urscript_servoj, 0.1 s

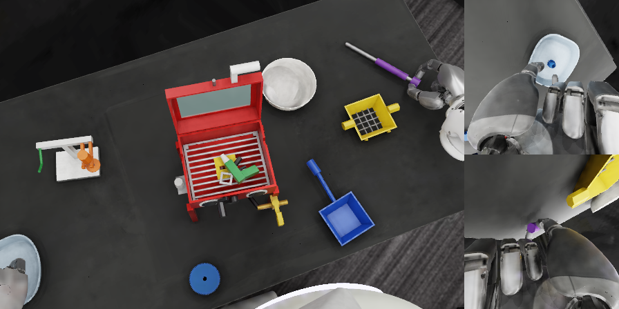R joints 75 -56 -46 62 -23 -37 2, 520 -511 24, 50 22 -84, -47 88 -5, 18, tips -48 -82 195, -44 -105 196, -24 -75 100, -4 -78 94, 14 -85 84. L joints 70 -90 -14 106 -146 7 -8, 410 439 59, 26 42 -87, 95 -27 15, 31, tips -47 77 198, -46 117 198, -22 76 100, -2 78 94, 15 87 84. Camera 225 53 964, 29 -11 -95, -37 -93 0
servoj([1.3079, -0.9738, -0.8115, 1.0907, -0.3945, -0.6532, 0.0390]) # right
rq_move(207) # right
set_thumb([-0.048, -0.082, 0.195]) # right
set_index([-0.044, -0.105, 0.196]) # right
set_middle([-0.024, -0.075, 0.100]) # right
set_ring([-0.004, -0.078, 0.094]) # right
set_little([0.014, -0.085, 0.084]) # right
servoj([1.2269, -1.5729, -0.2490, 1.8491, -2.5455, 0.1276, -0.1360]) # left
rq_move(172) # left
set_thumb([-0.047, 0.077, 0.198]) # left
set_index([-0.046, 0.117, 0.198]) # left
set_middle([-0.022, 0.076, 0.100]) # left
set_ring([-0.002, 0.078, 0.094]) # left
set_little([0.015, 0.087, 0.084]) # left

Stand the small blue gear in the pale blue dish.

servoj([1.3018, -0.9738, -0.8047, 1.0894, -0.4027, -0.6579, 0.0337]) # right
rq_move(252) # right
set_thumb([-0.048, -0.082, 0.196]) # right
rq_move(165) # left
set_thumb([-0.047, 0.078, 0.197]) # left
set_index([-0.046, 0.116, 0.197]) # left
